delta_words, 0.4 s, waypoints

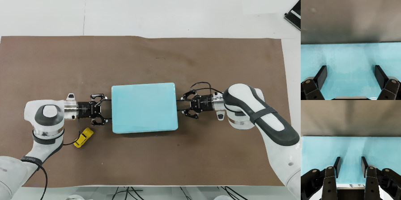R 145 805 91, -85 52 -3, 5 2 -100, 44. L -180 815 74, 85 52 7, -6 -4 100, 88. Camera 867, 1 99 15, 100 -1 0

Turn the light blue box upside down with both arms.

R left 28 down 1 near 8 tipnear 1 ccw 2 tipleft 2 close 1 L right 29 near 8 tipnear 2 cw 2 tipright 2 close 1
